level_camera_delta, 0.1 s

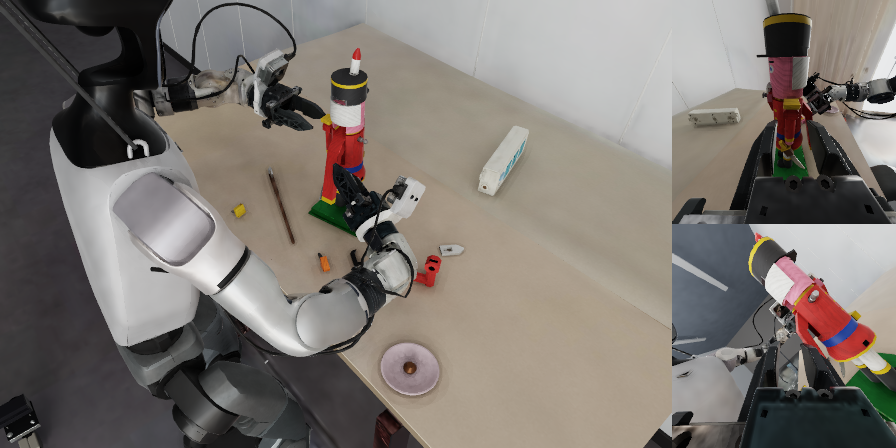R 9 476 622, -48 -35 81, 44 70 56, 24. L -37 452 734, 80 2 -60, -60 3 -80, 33. Camera 624, 0 69 73, 100 0 0

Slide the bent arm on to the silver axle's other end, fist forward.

R500500500500500500503 L500500500500500500501
